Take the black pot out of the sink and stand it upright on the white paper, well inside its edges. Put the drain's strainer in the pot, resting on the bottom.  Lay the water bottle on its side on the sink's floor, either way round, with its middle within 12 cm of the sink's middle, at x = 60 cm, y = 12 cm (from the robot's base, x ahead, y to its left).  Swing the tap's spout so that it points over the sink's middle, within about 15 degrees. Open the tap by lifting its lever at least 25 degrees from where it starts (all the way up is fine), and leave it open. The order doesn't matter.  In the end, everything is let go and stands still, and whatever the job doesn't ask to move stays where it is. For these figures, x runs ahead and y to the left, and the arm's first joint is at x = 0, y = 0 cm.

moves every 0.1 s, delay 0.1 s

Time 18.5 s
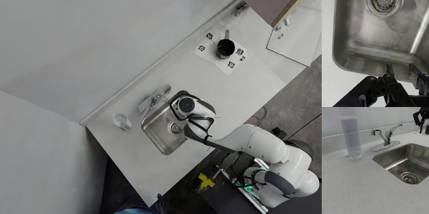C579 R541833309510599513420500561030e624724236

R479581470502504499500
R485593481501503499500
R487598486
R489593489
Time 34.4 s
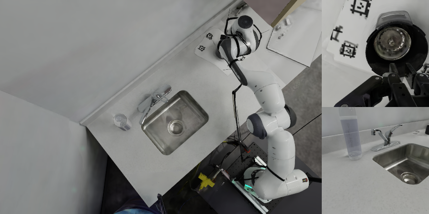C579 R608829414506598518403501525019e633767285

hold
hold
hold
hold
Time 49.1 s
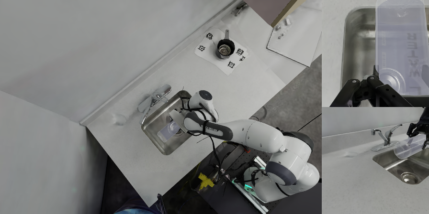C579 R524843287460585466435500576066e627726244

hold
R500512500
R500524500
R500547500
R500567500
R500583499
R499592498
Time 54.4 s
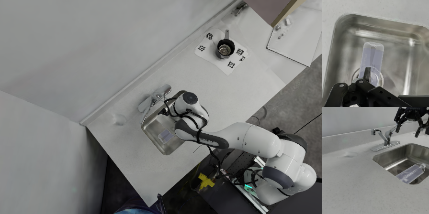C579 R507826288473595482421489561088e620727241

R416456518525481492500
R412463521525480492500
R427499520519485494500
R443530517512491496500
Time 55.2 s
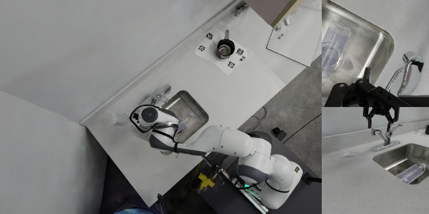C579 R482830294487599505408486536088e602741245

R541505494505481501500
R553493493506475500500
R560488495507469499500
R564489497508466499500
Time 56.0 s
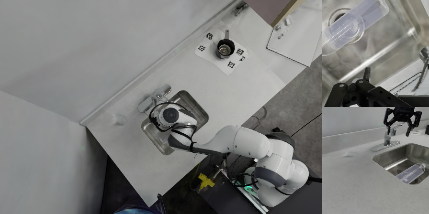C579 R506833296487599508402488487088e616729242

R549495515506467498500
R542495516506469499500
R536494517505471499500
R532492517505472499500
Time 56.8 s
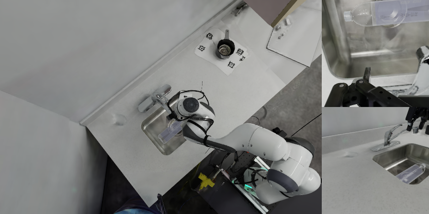C579 R527828308488599510419496441088e627723237

R488450508520488514500
R486470510523487516500
R490489509521488514500
R494499508518490511500
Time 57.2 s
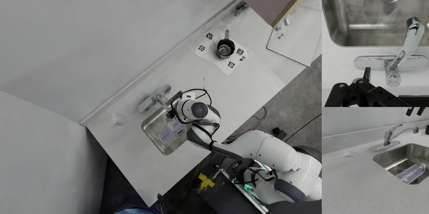C579 R522813312472592527426497433088e631719229

R497499505513493507500
R499496503509495504500
R500493501506496503500
R499491501505497502500
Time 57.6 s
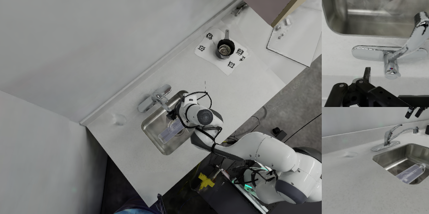C579 R522815313466589532429498430088e632719228

R500491500505497502500
R500491500504497501500
R501493499503497501500
R501496499502498500500
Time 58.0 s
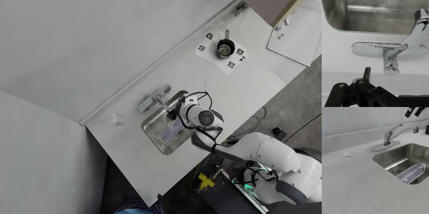C579 R521814313465587534430499429088e633719228

R500498500
hold
hold
R498501500
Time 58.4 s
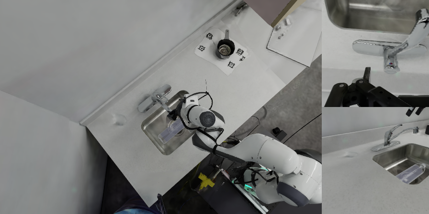C579 R522813313465587535430500428088e633718226

R498501500
R498501500
hold
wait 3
R497507503500500500460
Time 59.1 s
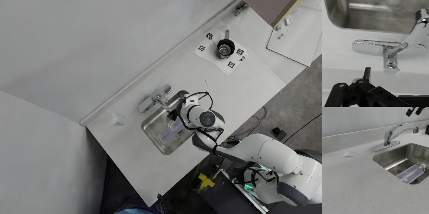C579 R522813313464587535431500428088e633719227

R495513505500500500460
R493519507500500500460
R491523509499501501460
R489524511499502501460
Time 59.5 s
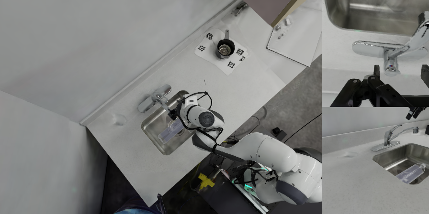C579 R522816313465587535432502427059e632719228

R489523512499502502460
R487522513499502502461
R486521513499502502471
R485520514499502501481
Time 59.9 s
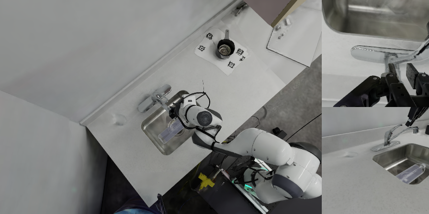C579 R521823315465587535432501427019e630721234

R483519514499502501491
R480510515
R477501517
R477491519
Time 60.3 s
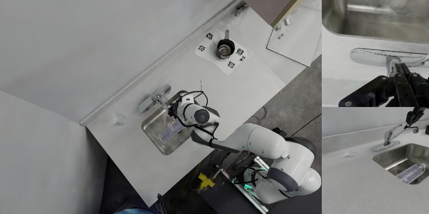C579 R519828318465587534432501427005e628723238

R478484521
R480482522
R480482523
R478482524
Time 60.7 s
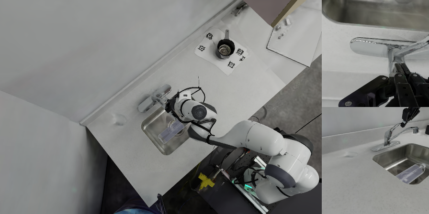C579 R515824324464586535431500428005e626725241

R477484525
R478488524
R479491522
R482495515
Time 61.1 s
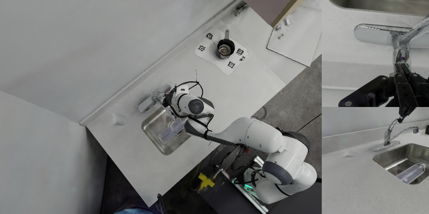C579 R511819330465586536430501428005e625727244

R486498509
R489500505
R490500502
R491499501
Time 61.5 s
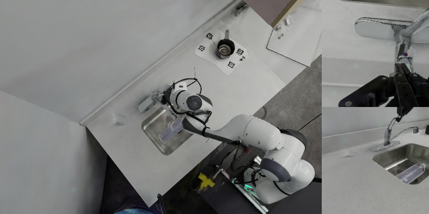C579 R510818333464586536430501428005e623728246

R492499500
R492499500
R494499500
R497500501
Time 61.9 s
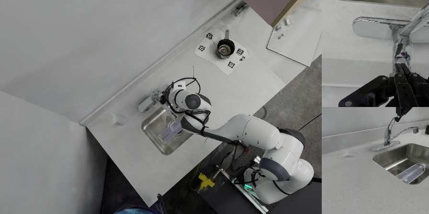C579 R508818333464587534430500428005e623729247

hold
R501500502
R502500501
R502500500
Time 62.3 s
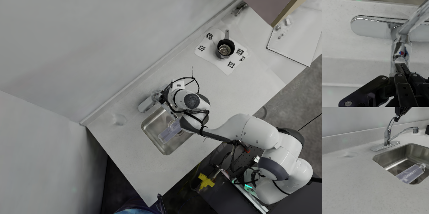C579 R507818333464587534430500428005e622730247

R502500500
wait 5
R509499493501500500540
R516497486501500500540
R528489473501500500540
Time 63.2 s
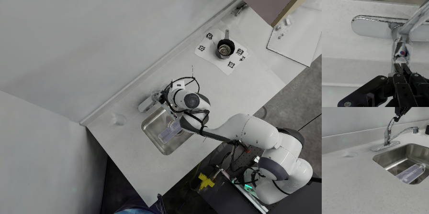C579 R507818333465587534430500428017e623728246

R540481462501500500540
R550466454501500500540
R558454449501500500540
R558451450502500499540
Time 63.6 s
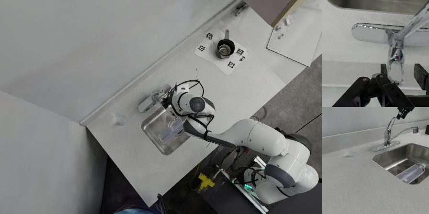C579 R513813326463587533431498428051e627724239

R558455453502501498533
R551467460502501497523
R543478468502501497513
R532492479
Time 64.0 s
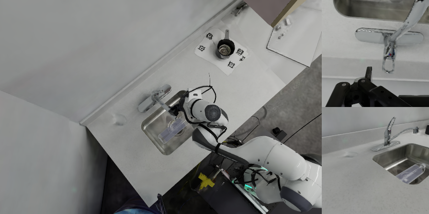C579 R525796314463586534431498427088e637717220

R523501487
R516506493
R512508496
R510507498
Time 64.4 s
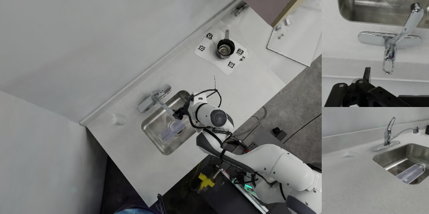C579 R528795311463586534431500428088e640716214

R510505498
R509504498
R506501498
R503499498
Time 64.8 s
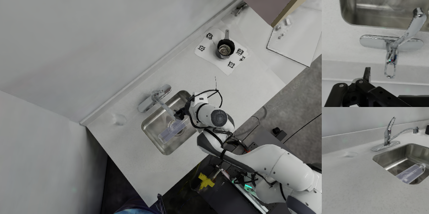C579 R530797311465587534431500428088e640716214

R500499499
hold
hold
R498500501
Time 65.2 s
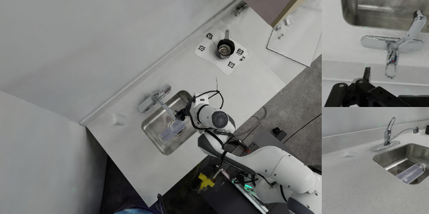C579 R531797310465587535431501428088e640716212

R498500501
R498500501
R498500501
R498500501
R498501501
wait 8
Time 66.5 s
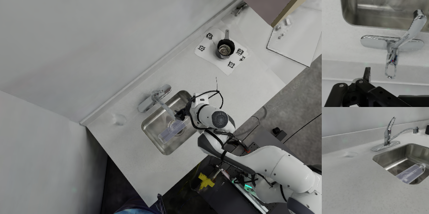C579 R531797310465587535431501428088e640716213

hold
hold
hold
hold
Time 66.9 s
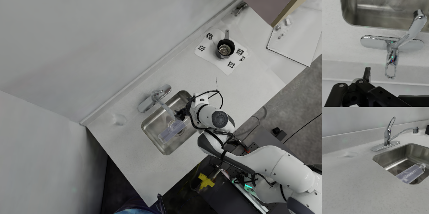C579 R531797311465587535431501428088e640716213

done
